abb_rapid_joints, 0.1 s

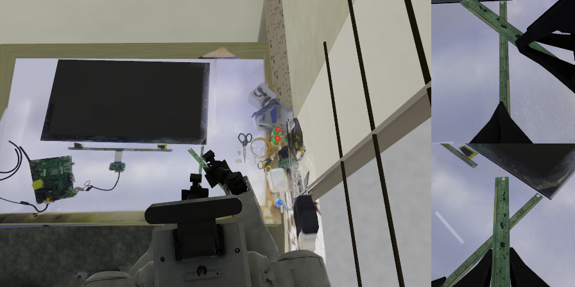R joints 18 -4 14 113 17 -47 31, 437 -24 37, 54 48 -69, 58 -81 -11, 19. L joints -17 22 -40 -117 32 36 -42, 371 22 19, 70 -13 -70, -19 -98 -1, 0. Camera 44 -38 1406, 34 -2 -94, -10 -100 -1
T_ROB_R: MoveAbsJ [18.5,-3.6,13.6,113.5,16.8,-47.4,31.1], vmax, fine, tool0;
T_ROB_R: g_MoveTo 18.7;
T_ROB_L: MoveAbsJ [-16.7,22.0,-39.9,-116.7,32.4,36.2,-42.0], vmax, fine, tool0;
T_ROB_L: g_MoveTo 0.0;

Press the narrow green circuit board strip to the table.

T_ROB_R: MoveAbsJ [15.2,-3.9,16.1,110.5,18.4,-47.5,33.4], vmax, fine, tool0;
T_ROB_R: g_MoveTo 11.9;
T_ROB_L: MoveAbsJ [-16.7,22.0,-40.0,-116.1,32.6,35.6,-41.4], vmax, fine, tool0;
